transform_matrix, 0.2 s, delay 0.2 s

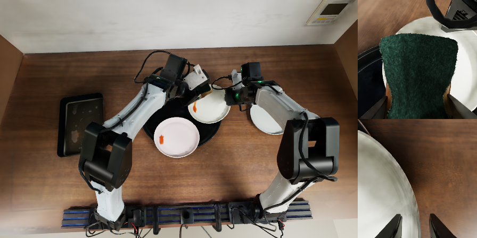R 443 -198 54, 35 18 -92, 12 -98 -15, 25. L 437 -48 131, 29 -59 -76, -89 -46 2, 49. Camera 70 27 794, 36 -1 -93, -3 -100 0
right matrix: 0.928 0.116 0.354 0.443 0.055 -0.982 0.180 -0.198 0.368 -0.148 -0.918 0.054; gripper: 0.025
left matrix: 0.361 -0.887 0.286 0.437 -0.664 -0.461 -0.589 -0.048 0.654 0.023 -0.756 0.131; gripper: 0.049

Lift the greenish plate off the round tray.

right gripper: 0.026
left matrix: 0.389 -0.884 0.259 0.437 -0.654 -0.463 -0.598 -0.065 0.649 0.064 -0.758 0.095; gripper: 0.043
